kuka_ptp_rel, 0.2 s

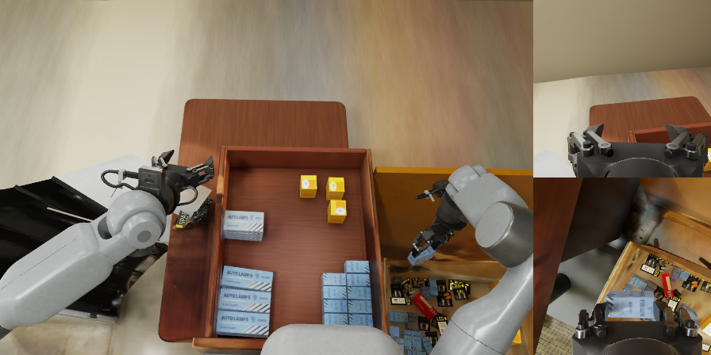R joints 62 62 -157 78 112 -40 -45, 429 -401 36, -24 11 -96, 39 -90 -19, 61. L joints 101 23 -90 -124 -140 30 -52, 530 210 391, 81 -14 -57, -15 -99 2, 89. Camera 44 30 1249, 45 1 -89, 3 -100 0

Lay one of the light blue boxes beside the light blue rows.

R: PTP_REL {A1 0.47, A2 0.94, A3 -0.05, A4 -0.79, A5 -2.27, A6 -0.08, A7 -3.07}
R: GRIP(55.0)
